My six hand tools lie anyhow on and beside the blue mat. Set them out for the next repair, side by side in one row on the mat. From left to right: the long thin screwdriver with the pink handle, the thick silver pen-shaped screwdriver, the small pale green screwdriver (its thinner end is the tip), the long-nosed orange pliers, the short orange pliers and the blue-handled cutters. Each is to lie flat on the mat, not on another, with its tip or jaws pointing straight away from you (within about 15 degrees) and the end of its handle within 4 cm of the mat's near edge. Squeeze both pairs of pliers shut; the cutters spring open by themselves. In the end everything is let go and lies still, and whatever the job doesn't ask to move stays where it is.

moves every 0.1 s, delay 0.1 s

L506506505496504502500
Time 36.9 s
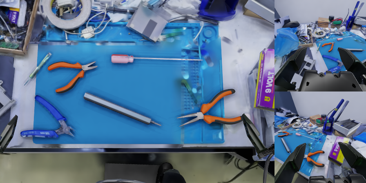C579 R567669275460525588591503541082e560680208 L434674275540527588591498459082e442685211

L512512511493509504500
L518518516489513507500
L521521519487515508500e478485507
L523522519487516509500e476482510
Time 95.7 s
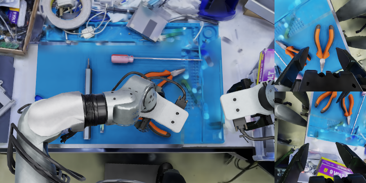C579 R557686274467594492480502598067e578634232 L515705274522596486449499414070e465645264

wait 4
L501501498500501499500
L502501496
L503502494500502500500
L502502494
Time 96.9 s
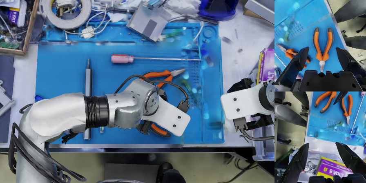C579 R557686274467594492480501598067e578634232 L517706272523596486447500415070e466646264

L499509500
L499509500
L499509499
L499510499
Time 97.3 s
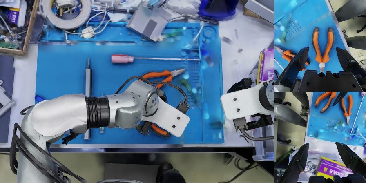C579 R557686274467594492480501598067e578634232 L516709272523596486448500415070e466647264

L499510499
L500509499
L500506499
L499504499
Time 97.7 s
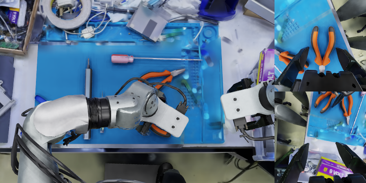C579 R557686274467594492480501598067e578634232 L517711272523596486448500415070e467648264

L499503499
L499503499
L499502499
L499502498
L499502499
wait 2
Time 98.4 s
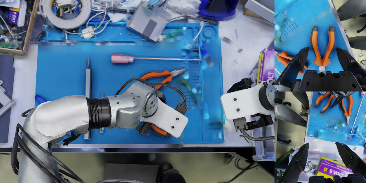C579 R557686274467594492480501598067e578634232 L516711272522596486447500415070e467649264

hold
hold
L500500499500500500460
L500500500500500500460
L500500500500500500460
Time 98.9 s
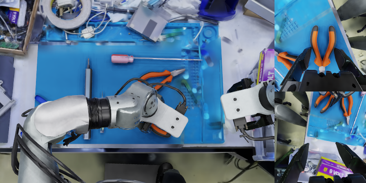C579 R557686274467594492480501598067e578634232 L516711272523596486448500415054e467649264

L500500500500500500460
L500500499500500500460
L500500499500500500460
L500488500
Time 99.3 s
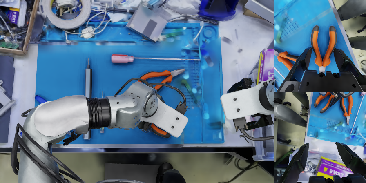C579 R557686274467594492480501598067e578634232 L516711272523596486448500415054e467648264

L500476500
L502478500
L503488499
L502496499
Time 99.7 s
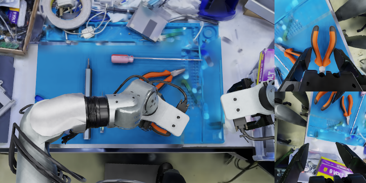C579 R557686274467594492480501598067e578634232 L516706272522597487448500415054e466646264

L502496500
L502496500
L502497500
L501497501
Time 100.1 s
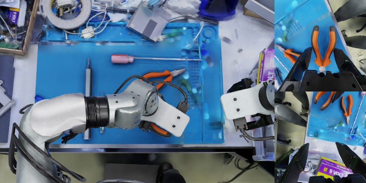C579 R557686274467594492480501598067e578634232 L516706272522597486448500415054e466645264

hold
hold
hold
hold
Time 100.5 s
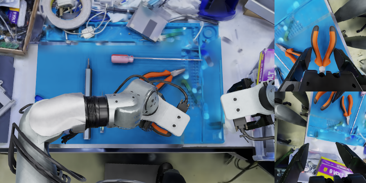C579 R557686274467594492480501598067e578634232 L516705272522597487448500415054e465645264

L495501500500509500490
L490502501500517500490
L486504503500523500490
L485504504500524500490
L485504504501524501490
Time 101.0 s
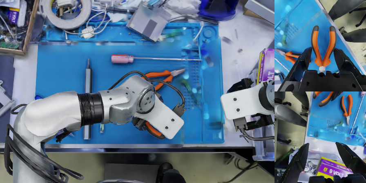C579 R557686274467594492480501598067e578634232 L513706272520596480430500429054e463645264

L484505503501524501490
L484505502500524501490
L483505503500524501490
L483505503500524501490
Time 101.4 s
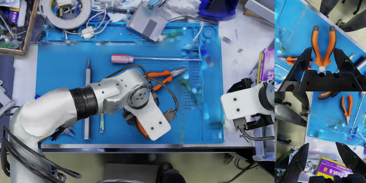C579 R557686274467594492480501598067e578634232 L508706273514596476412500452054e462645264

L483505503500524501490
L483505503500524501490
L483505503500524501490
L483505502500524501490
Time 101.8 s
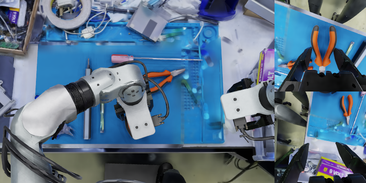C579 R557686274467594492480501598067e578634232 L503707274506596473402501479054e462647264

L484504502500521501490
L487504501500516501490
L492506501500508501490
L495508500500503501490
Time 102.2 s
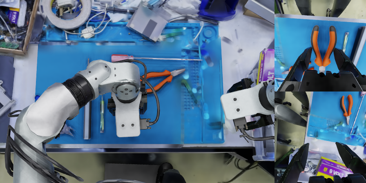C579 R557686274467594492480501598067e578634232 L499708275501596473400501499054e463648264

L497509499
L498510499
L498510499
L498508500
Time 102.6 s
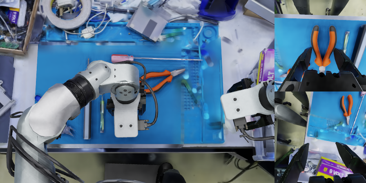C579 R557686274467594492480501598067e578634232 L499710275501596473400501500054e464649264

L498505500
L498503499
L498503499
L498503499
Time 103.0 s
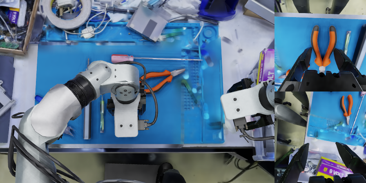C579 R557686274467594492480501598067e578634232 L499711275501596473400501500054e464650264

L498503499
L498502499
hold
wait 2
L500501500499500501525
